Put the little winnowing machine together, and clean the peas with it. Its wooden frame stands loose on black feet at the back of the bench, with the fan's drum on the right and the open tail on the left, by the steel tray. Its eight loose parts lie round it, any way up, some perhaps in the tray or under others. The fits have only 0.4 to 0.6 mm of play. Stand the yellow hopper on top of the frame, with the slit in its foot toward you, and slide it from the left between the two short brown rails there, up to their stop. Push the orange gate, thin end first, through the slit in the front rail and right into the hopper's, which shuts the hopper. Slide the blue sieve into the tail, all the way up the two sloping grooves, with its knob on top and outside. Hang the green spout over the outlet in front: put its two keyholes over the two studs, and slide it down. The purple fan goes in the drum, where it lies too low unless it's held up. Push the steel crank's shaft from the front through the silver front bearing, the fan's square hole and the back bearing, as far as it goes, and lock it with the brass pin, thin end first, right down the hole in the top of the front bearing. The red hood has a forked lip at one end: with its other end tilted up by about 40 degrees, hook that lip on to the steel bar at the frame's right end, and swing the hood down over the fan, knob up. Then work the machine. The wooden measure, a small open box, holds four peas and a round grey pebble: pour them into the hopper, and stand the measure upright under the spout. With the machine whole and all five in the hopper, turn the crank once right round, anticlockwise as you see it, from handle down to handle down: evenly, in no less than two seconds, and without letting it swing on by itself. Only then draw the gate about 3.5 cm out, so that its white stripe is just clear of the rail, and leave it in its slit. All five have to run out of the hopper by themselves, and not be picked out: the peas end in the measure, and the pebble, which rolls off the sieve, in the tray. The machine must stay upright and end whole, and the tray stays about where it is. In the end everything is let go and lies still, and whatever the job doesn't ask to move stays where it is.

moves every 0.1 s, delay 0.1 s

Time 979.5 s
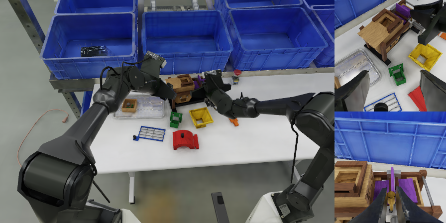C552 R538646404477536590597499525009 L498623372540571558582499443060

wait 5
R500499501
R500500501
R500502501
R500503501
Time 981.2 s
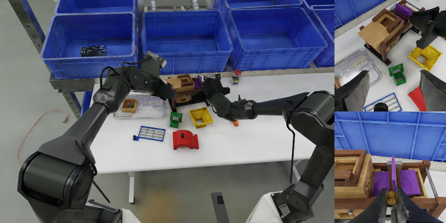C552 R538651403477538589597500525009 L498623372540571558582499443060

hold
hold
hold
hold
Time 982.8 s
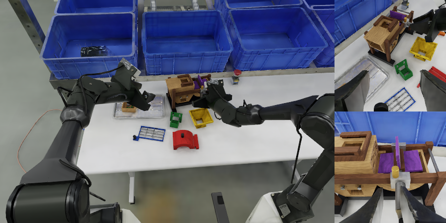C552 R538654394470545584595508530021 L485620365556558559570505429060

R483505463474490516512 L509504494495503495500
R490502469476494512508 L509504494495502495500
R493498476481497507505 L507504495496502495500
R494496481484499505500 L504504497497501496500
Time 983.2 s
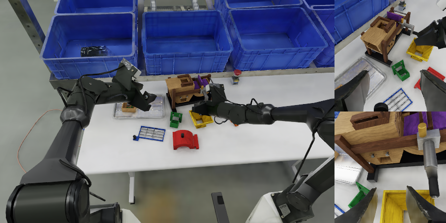C552 R533658381454562564589532533034 L486620364558557558569503428060

R493494485486500503500 L503503498498501498500
R492493487488501502500 L501502500
R492493486488502500500 L500502500
R493495486489503499500
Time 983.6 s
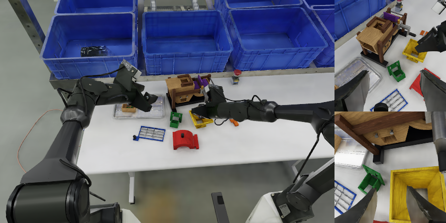C552 R531659375453571552588538527034 L487620364560557556569499427060

R493496484489503496500
R494497484490503495500
R495498482490506492500
R496500481490507489500
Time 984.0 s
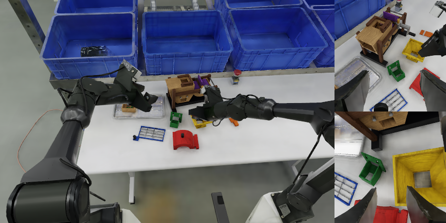C552 R530660370459580545591536520034 L487621364560557556568499427060

R498500481493511485500
R498502480496513481500
R492500478503514480500
R487498476508514480500
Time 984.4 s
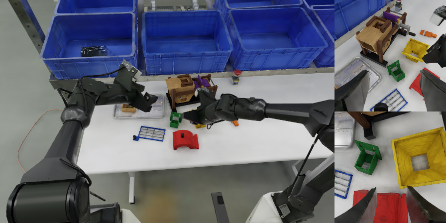C552 R528660364477587543597522509034 L487621364560557556568499427060

R483499473513510482500
R483500473515508483500
R488501476514505486500
R493501480514504487500
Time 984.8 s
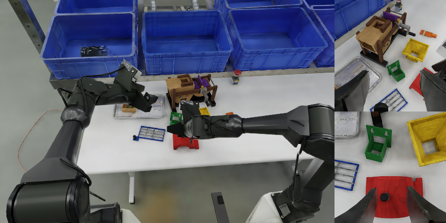C552 R517661353492584554600507505034 L487621364560557556568499427060

R499500486511503489500
R503499491510502490500
R509495499507503492500
R513492504506504493500
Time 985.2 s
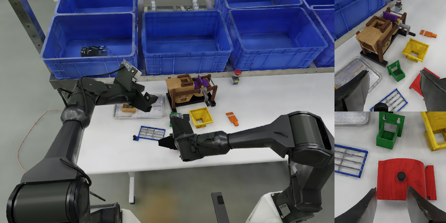C552 R512664346495580560600501507034 L487621364560557556568499427060

R515490507506505493500
R515490507505505493500
R515491507505504493500
R515491507505504493500
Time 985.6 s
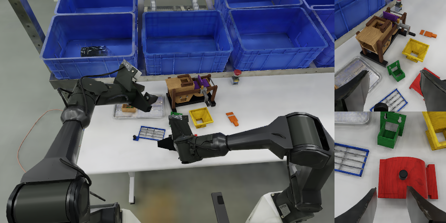C552 R512664346496579561600500507034 L487621364560557556568499427060

R515492506505504494500
R512494504504503495500
R509496503502502497500
R506497502
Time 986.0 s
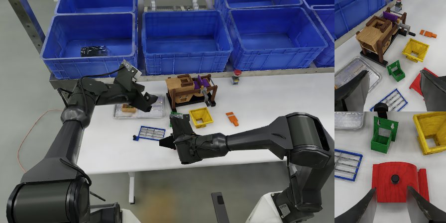C552 R514663347501577563600495505034 L487621364560557556568499427060

R503498501
R502498501
R502499501
R501499500
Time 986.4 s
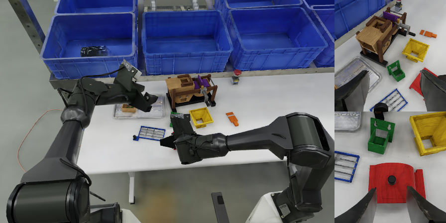C552 R515663347502577564600494504034 L487621364560557556568499427060

hold
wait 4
R501504503
R501507507500501499500
R501512510
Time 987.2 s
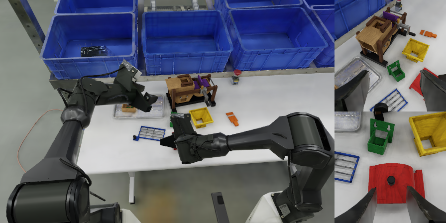C552 R515662348502577564600494503034 L487621364560557556568499427060

R500515512
R498518512
R497518511
R497515508
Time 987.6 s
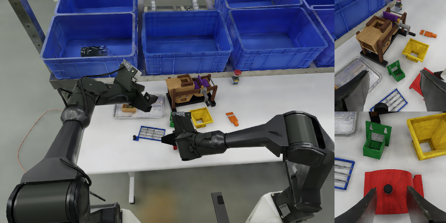C552 R516665351503577564600494502034 L487621364560557556568499427060

R498513506
R498510503
R498508502
R498507501
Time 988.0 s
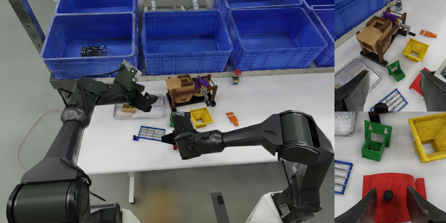C552 R516667353503577564600494502034 L487621364560557556568499427060

R498506500
R498506500
R498506500
R498505500
R499503500
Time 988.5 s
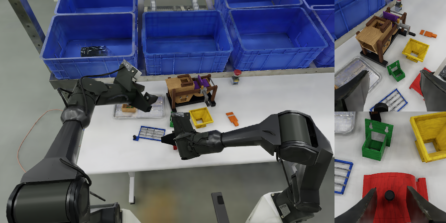C552 R516668353503577564600494503034 L487621364560557556568499427060

hold
hold
hold
R500500500500500499465
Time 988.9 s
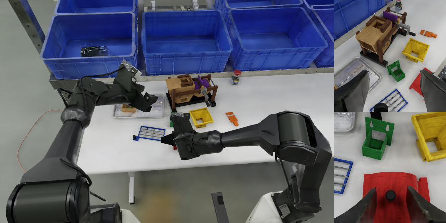C552 R516669353503577564600494503034 L487621364560557556568499427060

R500500500500500499465
R500500500500500500479
R500499500500500500489
R500499500500500500489
